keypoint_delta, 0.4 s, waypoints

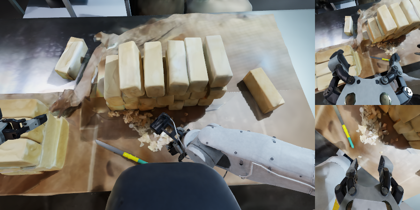R 62 678 142, -29 92 26, 67 1 74, 63. L -354 440 171, 19 60 78, 98 -2 -22, 120. Camera 922, 0 92 39, 100 0 0

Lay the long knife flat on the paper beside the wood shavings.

R365598497556516449523515462
